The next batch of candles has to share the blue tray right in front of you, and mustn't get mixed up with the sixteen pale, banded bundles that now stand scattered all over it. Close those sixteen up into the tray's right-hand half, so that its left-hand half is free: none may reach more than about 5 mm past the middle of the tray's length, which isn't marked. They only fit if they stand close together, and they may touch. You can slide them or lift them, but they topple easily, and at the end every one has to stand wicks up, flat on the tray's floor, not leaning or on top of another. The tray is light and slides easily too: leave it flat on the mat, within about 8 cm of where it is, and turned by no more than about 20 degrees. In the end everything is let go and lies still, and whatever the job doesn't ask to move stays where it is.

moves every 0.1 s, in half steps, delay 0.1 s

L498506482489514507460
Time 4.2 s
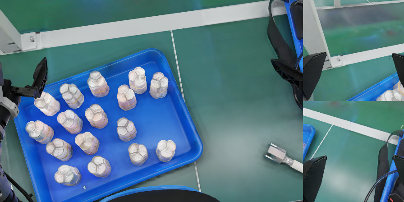C575 R558631309454559566585506553082e578619243 L444635307514532594599496486082e445639229

L496512467480526516460
L493522447466540525460
L495528439460548525471
L491530434457552528483
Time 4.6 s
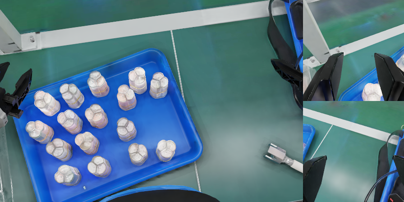C575 R558631309454559566585506553082e578619243 L442638299528550582594505465027e437632226

L493530434459554526493
L492532436459554528500
L489534437459552528500
L485538438460552531500
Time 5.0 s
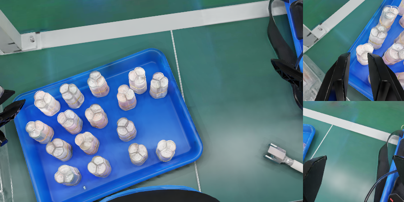C575 R558631309454559566585506553082e578619243 L442643287541574554575506434021e428620222

L482540441460552531500
L481538451464546530500
L481538458468540527500
L484526473481522519500
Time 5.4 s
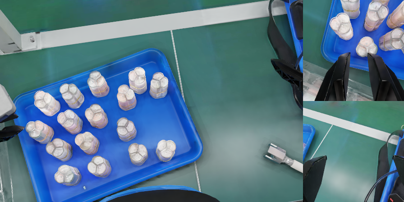C575 R558631309454559566585506553082e578619243 L441650278540589523551500414021e426612223

L485512489492508510500
L485498501
L486494504
L485494506
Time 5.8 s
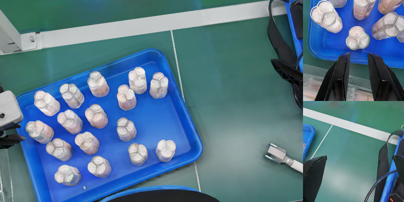C575 R558631309454559566585506553082e578619243 L440652276539591517546497411021e426612224

L487492506503496505500
L487492506503496505500
L487492506503496503500
L487492506503496503500
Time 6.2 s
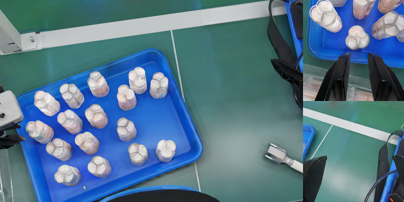C575 R558631309454559566585506553082e578619243 L441653276538591517546497411021e426612224

L487492506505496504500
L487492506505496504500
L487492506505496504500
L487490508505496504500
L487490508503496503500
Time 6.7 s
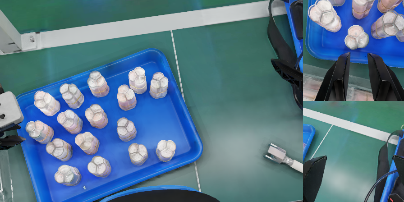C575 R558631309454559566585506553082e578619243 L441653276538591517546497411021e426612224

L487490508503496503500
L487492506503496503500
L487494506503496503500
L487492506503496503500
L487492506505496504500
L487492506505496504500
L487492506505496504500
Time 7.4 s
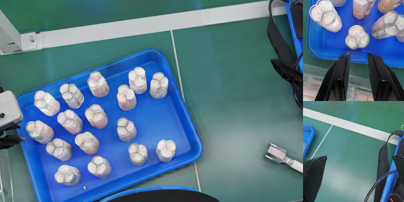C575 R558631309454559566585506553082e578619243 L440653275538591516546496411021e426612224

L489490509505496504500
L487490506503498503500
L487492506
L487492506503496503500
L487492508505496504500
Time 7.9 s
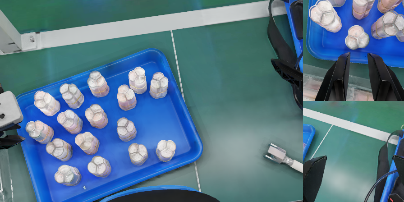C575 R558631309454559566585506553082e578619243 L440653276539591516546496411021e426612224

L487492508505496504500
L487492506503496503500
L485504508501494515500
L482516509497492527500
L484538509497492527500
L485556506498494518500
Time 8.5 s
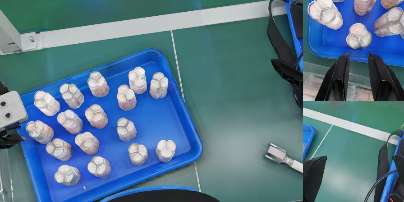C575 R558631309454559566585506553082e578619243 L440656276530594515547499412021e426613225

L491552508502496507500
L496538511504496501500
L507526517508498494500
L513524519510502491500
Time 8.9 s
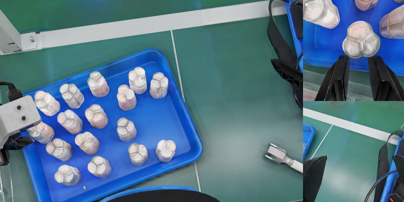C575 R558631309454559566585506553082e578619243 L442664277530594515547499412021e428617226

L524524523510506491500
L531524527509510492500
L541514529507512498500
L545504530506514502500
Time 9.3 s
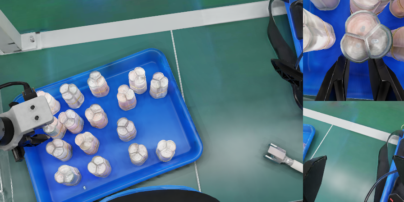C575 R558631309454559566585506553082e578619243 L449669280538591516541499409021e430621229

L550498527503516503500
L553498524501516503500
L554500520501516504500
L555500519501516504500
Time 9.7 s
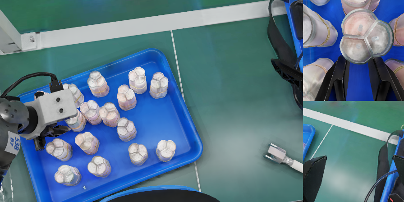C575 R558631309454559566585506553082e578619243 L460669284539591512530500405021e433624235

L555498519501516503500
L553498518503516503500
L547498516503512503500
L540498513503510503500
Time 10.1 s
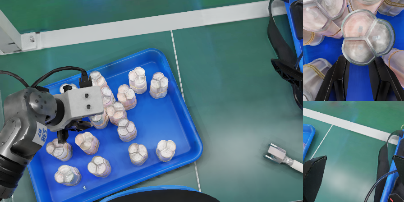C575 R558631309454559566585506553082e578619243 L471669286540591508519500402021e437626241

L532496511501508503500
L525494513503504503500
L515494511
L509494511
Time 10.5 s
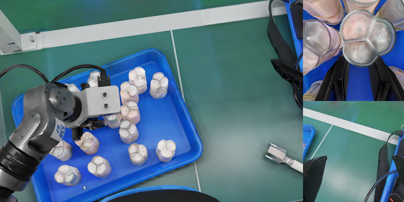C575 R558631309454559566585506553082e578619243 L476670286540592505515499401021e439626244

L492482510
L480468510
L473440510
L477418511
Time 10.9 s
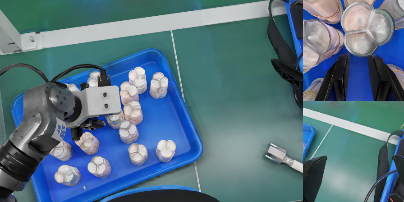C575 R558631309454559566585506553082e578619243 L474666286538592505515500401021e438624244

L480412508503496497500e474446508
L478416508503492497500e475442506
L469438504501488496500
L462456506501484496500
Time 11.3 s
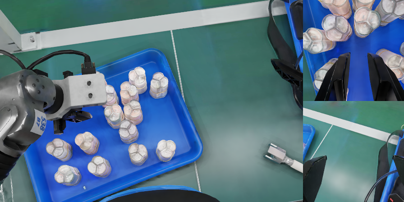C575 R558631309454559566585506553082e578619243 L470653287538592507517500401021e434617244

L434472514503478497500
L413482521503472497500
L390488526505468497500e477470469
L380490529505466497500e481468475
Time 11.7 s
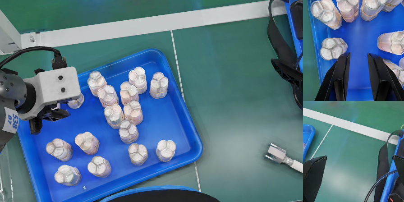C575 R558631309454559566585506553082e578619243 L457651288537592511530499405021e431613241

L397492524504470499500
L423494521505478497500
L455490514506486500500
L475488513506492500500
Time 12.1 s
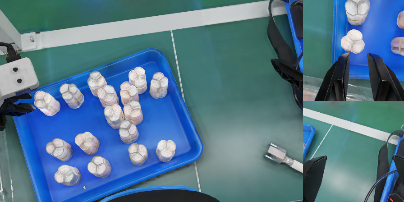C575 R558631309454559566585506553082e578619243 L443652290535592516542499409021e429610238

L489486509504496499500
L490488509
L493488508
L495488509506496500500
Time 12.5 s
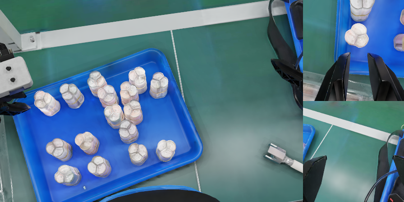C575 R558631309454559566585506553082e578619243 L442652290536592516543499410021e429610238

L495488509506496500500
L495488509504496499500
L492488510504496499500
L493488508504496499500
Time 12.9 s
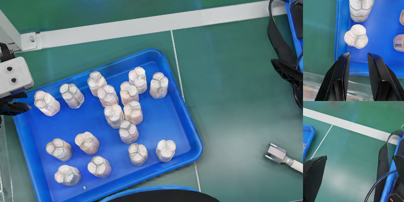C575 R558631309454559566585506553082e578619243 L442652290536592516543499410021e429610238

L493488508
L495488509
L493488508
L493490508
L490508509504500499500
L488526511504504499500
L488552511
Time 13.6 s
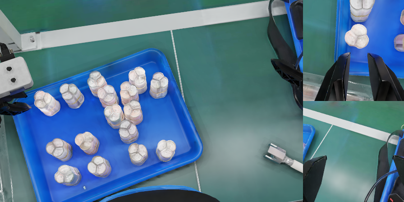C575 R558631309454559566585506553082e578619243 L442654290537591515541499409021e429611238

L488568511
L489566509
L490556509505496504500
L498534512505498504500
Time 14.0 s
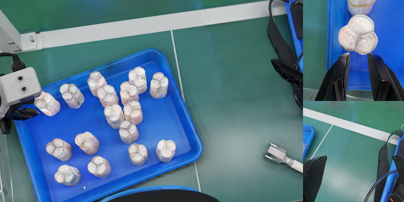C575 R558631309454559566585506553082e578619243 L442666291538591515540499408021e431616239

L508520515
L520506522503504503500
L532498525503506503500
L541494529503510503500
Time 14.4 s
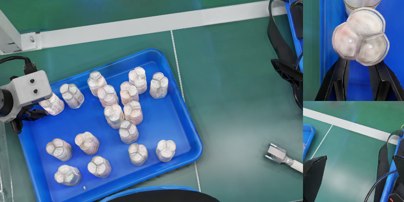C575 R558631309454559566585506553082e578619243 L447669293538591514536500407021e433619242

L545494528503514503500
L551492530504516501500
L549494529502514501500
L542494527502512501500
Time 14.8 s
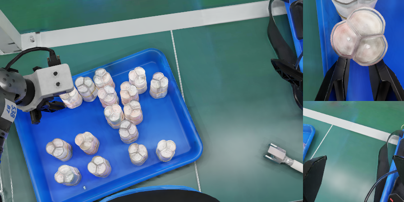C575 R558631309454559566585506553082e578619243 L457669296539591511527500404021e437620246

L537494523502510501500
L525494519503508503500
L523492518504506501500
L511492516
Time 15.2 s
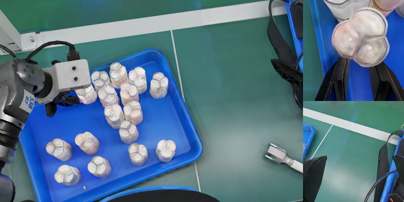C575 R558631309454559566585506553082e578619243 L463670298540591508520500402021e440620250

L504492514
L498492512
L498490512
L498490512
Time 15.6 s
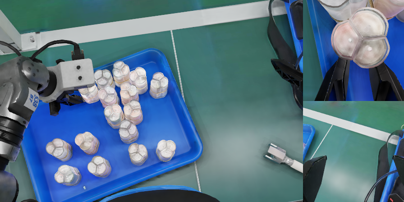C575 R558631309454559566585506553082e578619243 L464670299540591507520499402021e441620251

L498490512
L498490512
L499490510
L500492506
L499496504
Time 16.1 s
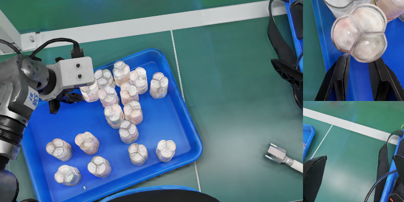C575 R558631309454559566585506553082e578619243 L463669300539592508520500402021e441620251

L499496504
L499496504
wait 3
L509496505504510501500
L516494508508520501500
L525496508510532501500
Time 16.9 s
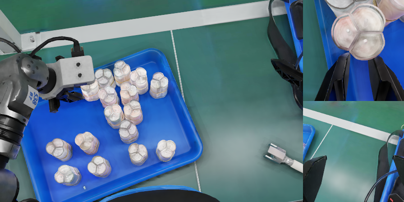C575 R558631309454559566585506553082e578619243 L465668301540591509516503401021e442620252

L525498506510538501500
L525500506508540501500
L522504503506540500500
L523506501504534499500
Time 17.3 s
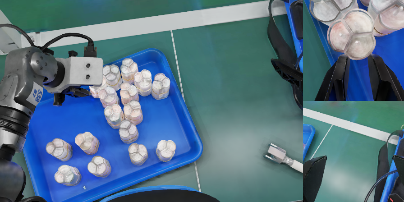C575 R558631309454559566585506553082e578619243 L469668302541591506494509401021e445619255

L521506501504530501500
L513504498502518501500
L506504496499510502500
L492492497
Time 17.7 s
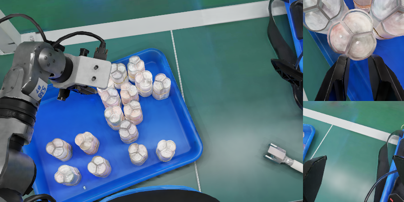C575 R558631309454559566585506553082e578619243 L471668303542591503482511402021e447618257

L482482502
L478454503
L475432504
L481424500
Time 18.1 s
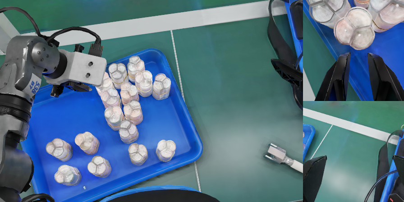C575 R558631309454559566585506553082e578619243 L467661304540592502481511402021e446615257

L487432496497498497500
L484452480495498496500
L480464470495496496500e462472476
L473480449495496496500e446476454
